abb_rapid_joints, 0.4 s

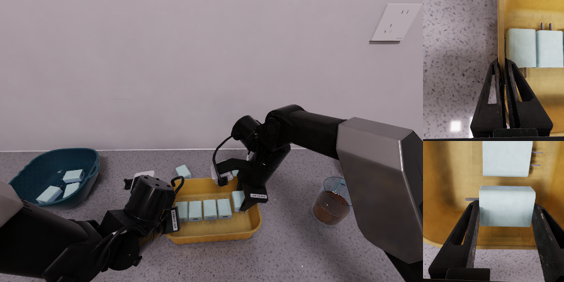R joints 31 145 -138 66 10 -62, 402 -50 64, 0 26 -96, 100 7 2, 47. L joints -37 111 -41 -27 24 -33, 360 143 64, 68 -7 -73, 7 -98 16, 7. Camera 120 31 489, 77 -1 -64, -1 -100 0
T_ROB_R: MoveAbsJ [31.2,145.2,-137.8,66.4,10.3,-62.4], vmax, fine, tool0;
T_ROB_R: g_MoveTo 47.4;
T_ROB_L: MoveAbsJ [-36.6,111.3,-40.9,-26.6,23.7,-32.7], vmax, fine, tool0;
T_ROB_L: g_MoveTo 6.6;

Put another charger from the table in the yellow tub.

T_ROB_R: MoveAbsJ [30.8,146.3,-139.5,67.0,10.8,-62.9], vmax, fine, tool0;
T_ROB_R: g_MoveTo 2.4;
T_ROB_L: g_MoveTo 1.9;
